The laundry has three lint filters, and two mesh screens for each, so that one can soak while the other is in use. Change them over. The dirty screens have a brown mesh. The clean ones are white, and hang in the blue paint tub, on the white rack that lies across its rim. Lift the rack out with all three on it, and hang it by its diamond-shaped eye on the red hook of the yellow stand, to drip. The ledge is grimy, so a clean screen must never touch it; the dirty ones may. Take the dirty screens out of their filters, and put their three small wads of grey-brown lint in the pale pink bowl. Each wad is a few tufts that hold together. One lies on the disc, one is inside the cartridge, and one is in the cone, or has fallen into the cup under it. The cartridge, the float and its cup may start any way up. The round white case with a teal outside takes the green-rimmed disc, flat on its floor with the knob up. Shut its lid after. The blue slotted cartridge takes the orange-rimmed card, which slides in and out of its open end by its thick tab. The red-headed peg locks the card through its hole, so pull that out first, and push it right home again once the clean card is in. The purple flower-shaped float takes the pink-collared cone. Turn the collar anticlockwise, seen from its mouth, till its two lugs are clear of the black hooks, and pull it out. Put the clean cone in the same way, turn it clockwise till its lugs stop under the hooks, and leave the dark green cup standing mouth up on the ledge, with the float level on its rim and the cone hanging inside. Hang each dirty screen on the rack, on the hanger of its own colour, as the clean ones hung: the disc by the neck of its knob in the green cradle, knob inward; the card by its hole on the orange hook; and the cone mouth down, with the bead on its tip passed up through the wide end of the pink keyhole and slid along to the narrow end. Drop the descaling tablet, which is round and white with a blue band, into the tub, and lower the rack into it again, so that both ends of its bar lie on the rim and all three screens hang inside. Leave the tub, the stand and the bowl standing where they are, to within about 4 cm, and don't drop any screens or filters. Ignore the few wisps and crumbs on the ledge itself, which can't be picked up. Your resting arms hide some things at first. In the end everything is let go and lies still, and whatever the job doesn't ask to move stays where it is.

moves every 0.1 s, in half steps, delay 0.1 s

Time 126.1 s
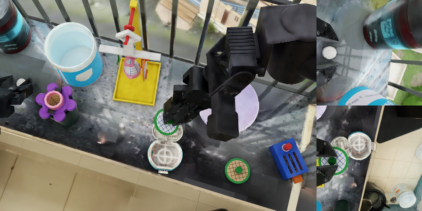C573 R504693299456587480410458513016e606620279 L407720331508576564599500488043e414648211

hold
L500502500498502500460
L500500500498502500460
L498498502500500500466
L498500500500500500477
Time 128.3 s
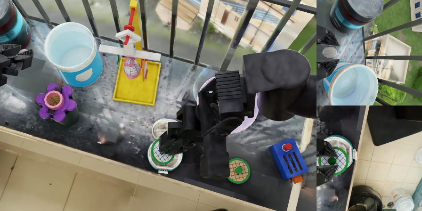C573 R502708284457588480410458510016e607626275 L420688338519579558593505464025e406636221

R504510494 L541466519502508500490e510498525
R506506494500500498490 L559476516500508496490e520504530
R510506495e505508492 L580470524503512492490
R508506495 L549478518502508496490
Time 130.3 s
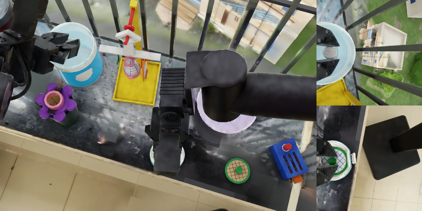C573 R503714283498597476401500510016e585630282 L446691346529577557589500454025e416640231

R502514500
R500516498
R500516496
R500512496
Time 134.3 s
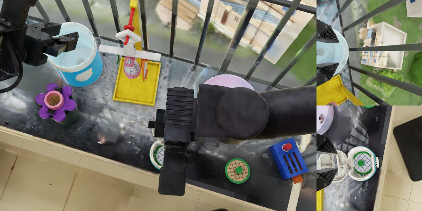C573 R506703294500599515400499510028e591626283 L446680345529577557589500454039e413636233

R489494511504502498500
R493496508
R496496506
R500498504e493490508 Le492492497
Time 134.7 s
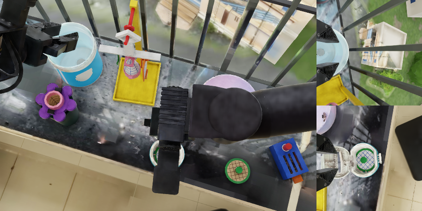C573 R504702295501599517401499511028e589625284 L446680345529577557589500454039e413636233

Le492494497
R498496502 L496500502
R498496500
hold
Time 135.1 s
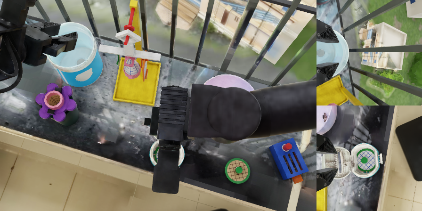C573 R505702296501599517401500511028e588624285 L445680345529577557589500454039e412635233

hold
hold
hold
hold
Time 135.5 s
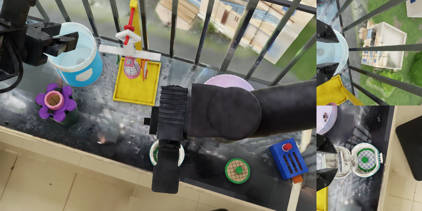C573 R504701296501599517401499511028e588624285 L446680345529577557589500454039e412635233

hold
R500500500502500500540
R498500500502500500540
R500500500500500500540
R500500502500500498534
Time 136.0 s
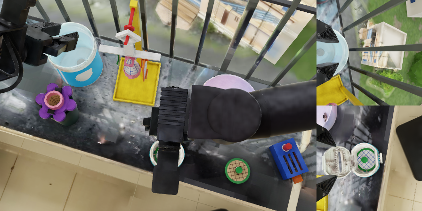C573 R504702295501598517401499511061e588624285 L446680345529577557589500454039e412635233

R500500502500500498523
R500500502500500500513
R500500500500500500505
hold
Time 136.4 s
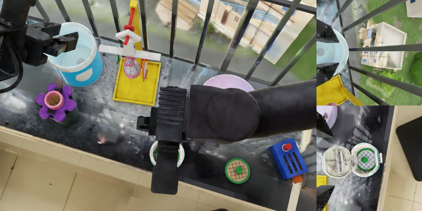C573 R504702296502598517401500511089e588624285 L446680345529577557589500454039e412635233

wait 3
R500518504500498500500
R500532506500494500500
R502538502500492500500
R500532500500494500500
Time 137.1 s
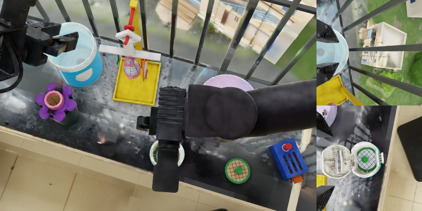C573 R504705297501598518400499508090e588624285 L446680345529577557589500454039e412635233

R500520500
R500516500
R500516500
R502520500
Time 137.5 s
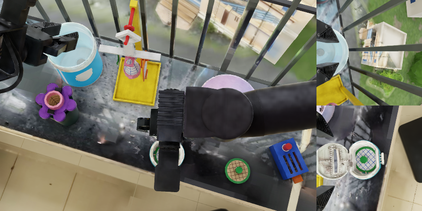C573 R504709297500598518400499507090e587625284 L446680345529577557589500454039e412635233

R502520500
R502518500
R500516498500498498500
R500510498
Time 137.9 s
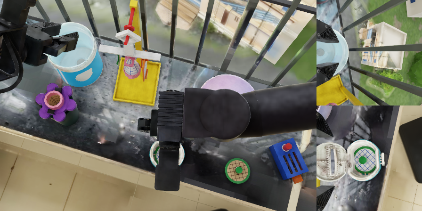C573 R504712298501598518400499507090e587626284 L446680345529577557589500454039e412635233

R500506496
R500504498
R500504498
hold
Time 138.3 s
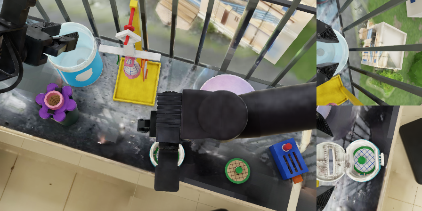C573 R504712298501598518400500506090e586626284 L446680345529577557589500454039e412635233

hold
R500500500500500500460
R500500500500500500460
R500500500500500500460
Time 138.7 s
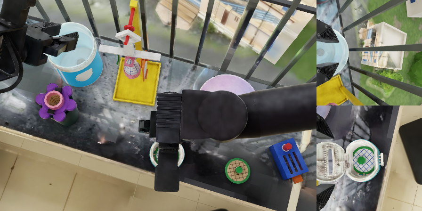C573 R504713297501598518400500506079e586626284 L446680345529577557589500454039e412635233

R500500500500500500460
R500500500500500500460
R500500500500500500460
R500496498514500499490
